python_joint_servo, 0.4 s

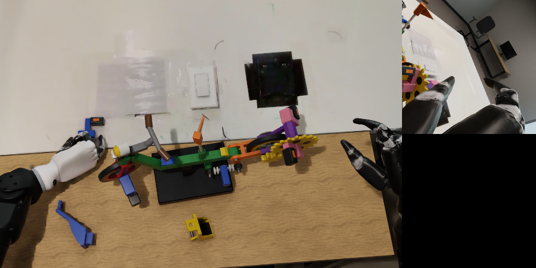R joints -12 -37 -14 -33 -19 9 6, 408 -271 328, 73 67 -14, 48 -35 80, 38, tips 15 84 170, 14 137 190, 6 91 124, -8 97 116, -31 110 118. L joints -50 42 -62 44 111 5 50, 572 238 16, 85 -6 -52, -6 -100 1, 58, tips -13 85 165, -13 160 170, -3 110 116, 11 112 111, 35 114 109. Camera 139 15 1118, 35 -4 -94, -12 -99 0
right.servo_j([-0.218, -0.646, -0.236, -0.572, -0.337, 0.156, 0.109])
right.gripper.move(0.038)
right.move_thumb(0.015, 0.084, 0.170)
right.move_index(0.014, 0.137, 0.190)
right.move_middle(0.006, 0.091, 0.124)
right.move_ring(-0.008, 0.097, 0.116)
right.move_little(-0.031, 0.110, 0.118)
left.servo_j([-0.865, 0.729, -1.077, 0.765, 1.934, 0.086, 0.873])
left.gripper.move(0.058)
left.move_thumb(-0.013, 0.085, 0.165)
left.move_index(-0.013, 0.160, 0.170)
left.move_middle(-0.003, 0.110, 0.116)
left.move_ring(0.011, 0.112, 0.111)
left.move_little(0.035, 0.114, 0.109)

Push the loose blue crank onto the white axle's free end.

right.gripper.move(0.045)
right.move_thumb(0.015, 0.085, 0.170)
left.servo_j([-0.875, 0.707, -1.078, 0.814, 1.935, 0.095, 0.898])
left.gripper.move(0.019)
left.move_thumb(-0.013, 0.092, 0.164)
left.move_index(-0.012, 0.152, 0.170)
